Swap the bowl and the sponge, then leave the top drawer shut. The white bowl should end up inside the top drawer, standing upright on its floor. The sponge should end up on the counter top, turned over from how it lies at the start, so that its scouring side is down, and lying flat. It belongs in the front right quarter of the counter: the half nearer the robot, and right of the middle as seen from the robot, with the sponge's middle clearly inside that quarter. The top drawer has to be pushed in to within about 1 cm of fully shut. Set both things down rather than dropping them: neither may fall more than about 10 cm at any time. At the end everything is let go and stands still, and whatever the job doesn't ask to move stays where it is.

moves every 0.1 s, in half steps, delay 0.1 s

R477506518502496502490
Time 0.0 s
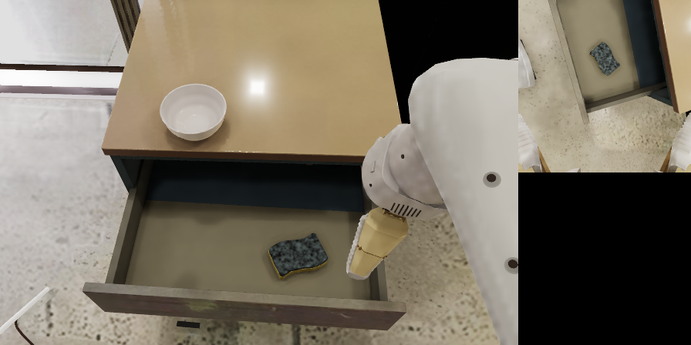C557 R528623315485596524471519406164e532583209

R457512536505494506490
R442518545503492508485
R442518545503490508490
R442518547505490506485
R444518545505490506489
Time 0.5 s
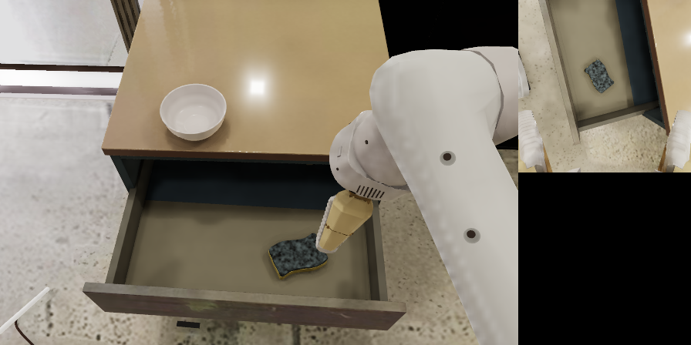C557 R517626325478594527476522405142e533584216

R444518545503490506484
R442518545503492508489
R440518547505492508485
R442518545505490506489
R444516545503490506484
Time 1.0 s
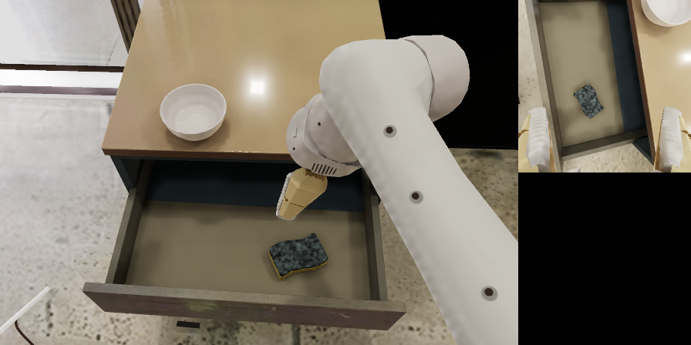C557 R503630336471591529482524405118e533585226

R442516545503492508489
R442518547505492508485
R442518545505490506490
R442518545505490506485
R442518545503490508489
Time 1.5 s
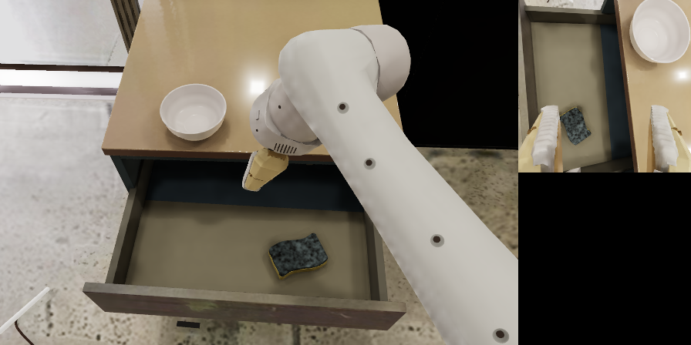C557 R489634347463588530487527405095e532588237

R442518545503490508484
R442518545505492506489
R445516541505492506485
R453514534503492506490
R462512529502494504494
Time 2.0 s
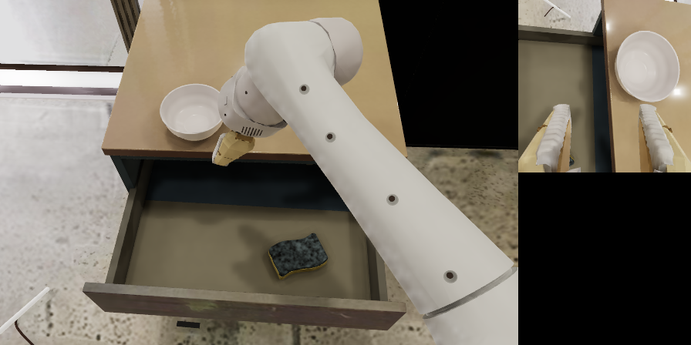C557 R477638357457585530492529405071e530591247

R475508516
R481506514500496502490
R481504516500496502490
R479506514500496502494
R485506511
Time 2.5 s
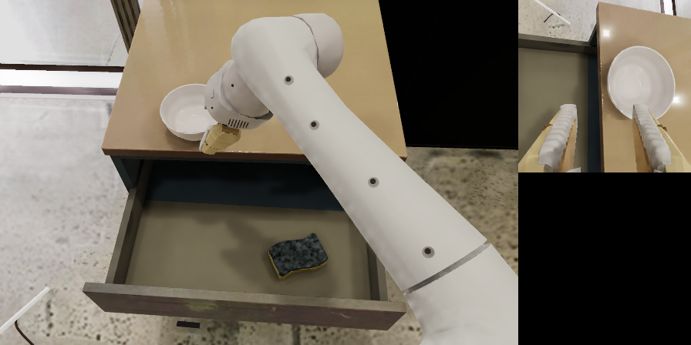C557 R472639361454584529494530405061e529593252

R489504511502498502500
R489504509
R491504507
R489504507
R489502509500498502500
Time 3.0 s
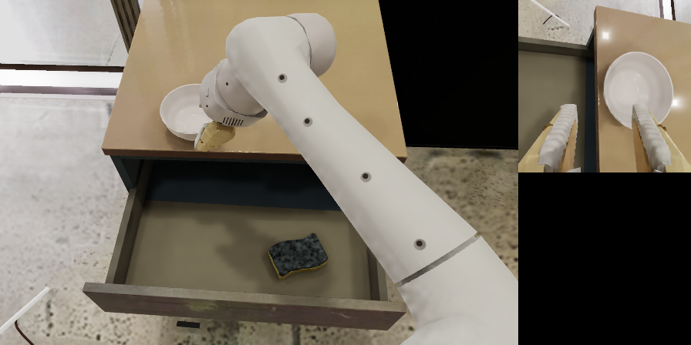C557 R470640363453583530495531405061e528594254

R491502507
R492502505
R494500503
hold
hold
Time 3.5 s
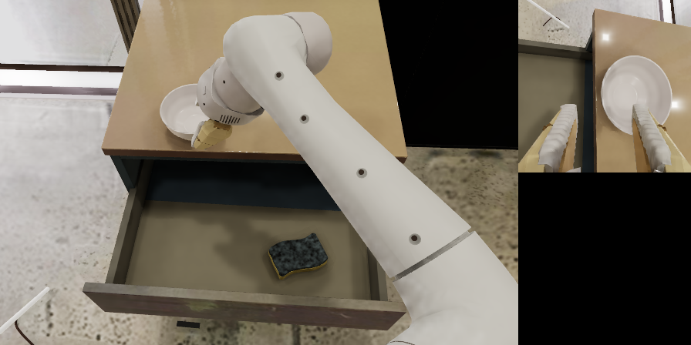C557 R469640364453583529495531405061e528594256

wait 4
R490524505
R481548512
R477562512
R477560512
R477550510500500500460
R477542510500500500460
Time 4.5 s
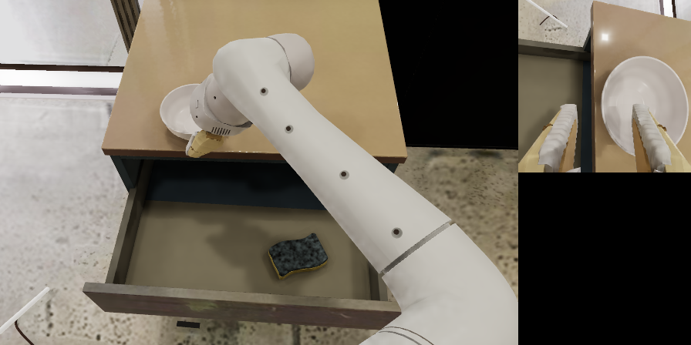C557 R464653368453583530495531405047e527596259

R486522505500498500460
R494510501498498500472
R498502498500500500486
hold
hold
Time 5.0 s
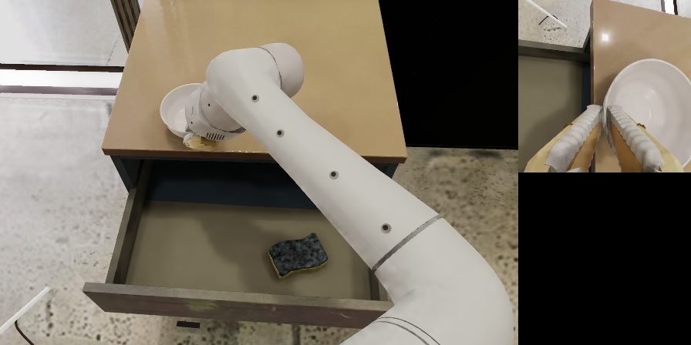C557 R462655368452583530495531405004e527597261

hold
R500478498
R500456498
R500438504
R500436504
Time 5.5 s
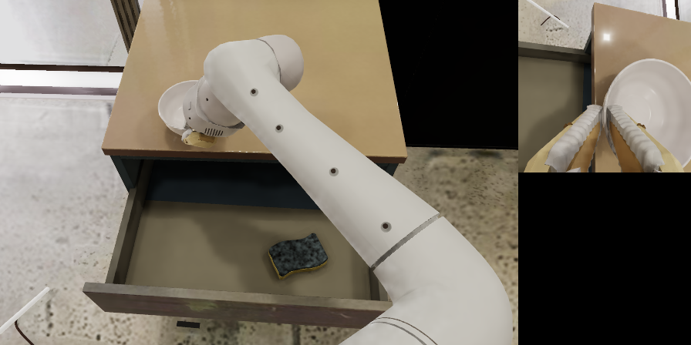C557 R462649368453583529495531405004e526597261

R500458504
R500482502
R502496502
R502496502
R502494502
R502494502
R500494502
hold
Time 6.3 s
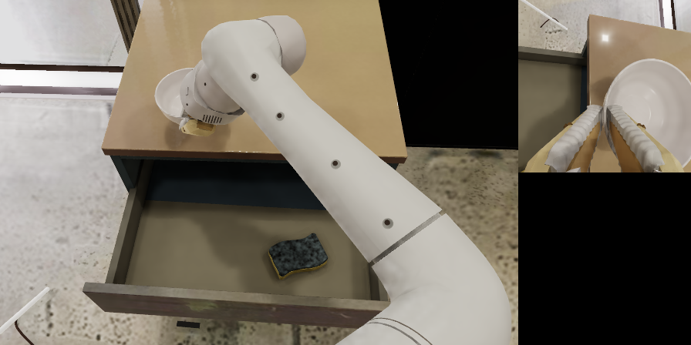C557 R462645368453583530495531405004e526596260

hold
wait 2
R498500472
R495498444
R496494428
R498494428
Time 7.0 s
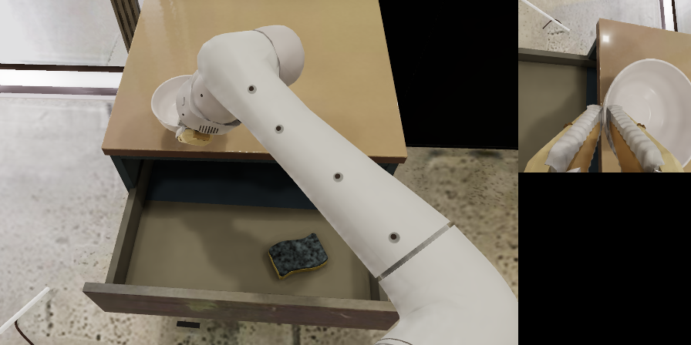C557 R461644360452583530495531405004e527593253

R498496428
R498496428
R496500428
R496504428
R496518432
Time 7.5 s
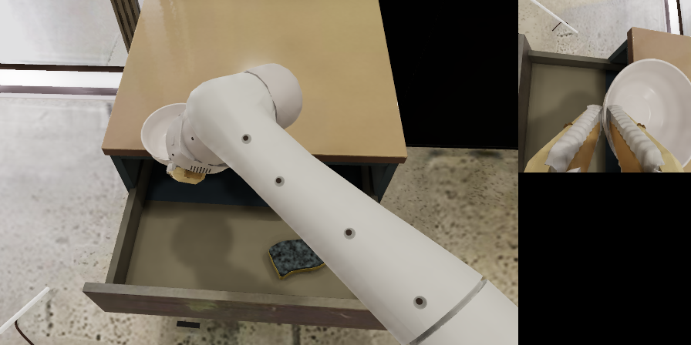C557 R459644344452583530495531405004e529588239

R496530436
R497546448
R498554460
R502566474
R500570482
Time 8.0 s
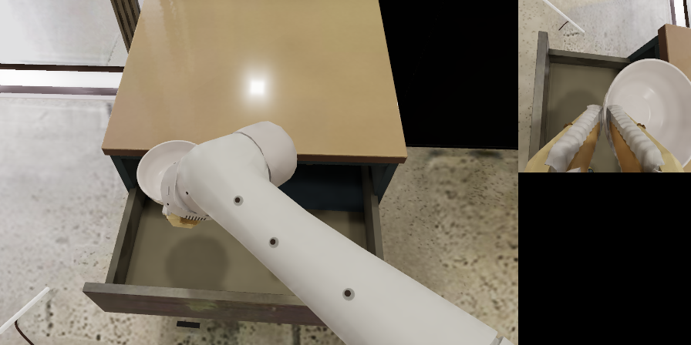C557 R458656331452582530495532405004e530586228

R501572490
R502574496
R502574498
R500576496
R500576496
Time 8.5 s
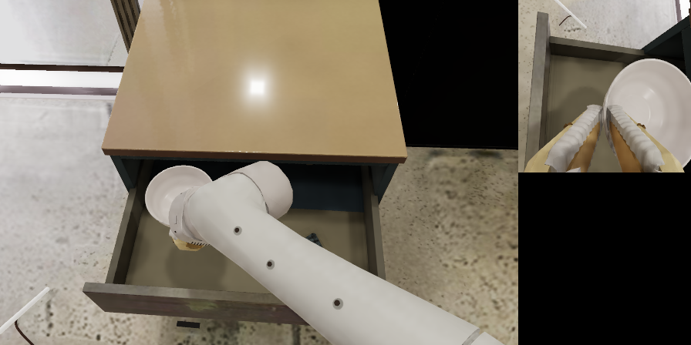C557 R458671330452582531495532405004e531587231

R500576498
R500574504
R499572510
R500572520
R500570526
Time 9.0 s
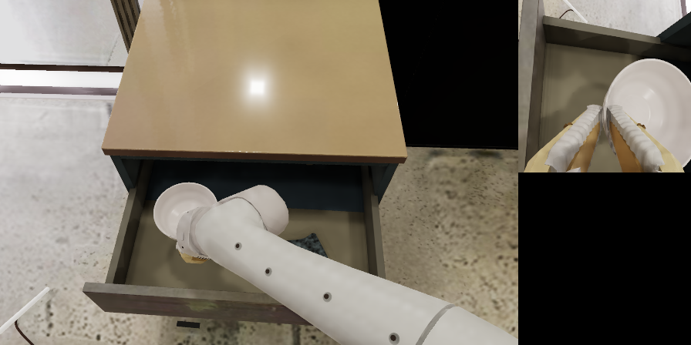C557 R458690333452582531495532406004e532591241

R501568530
R501566534
R501564536
R499564536
R500558526
